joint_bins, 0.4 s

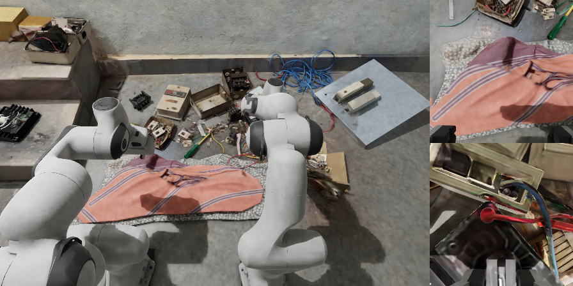R joints 3 42 -8 -95 8 136 137, 678 -311 84, 0 0 -100, -98 20 0, 24. L joints 0 -38 1 -160 0 121 45, 327 260 295, -1 -1 -100, 0 -100 1, 78. Camera -179 -43 1141, 56 -1 -83, 2 -100 3

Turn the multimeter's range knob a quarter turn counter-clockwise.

128 128 128 128 128 128 128 79 128 128 128 128 128 128 128 255
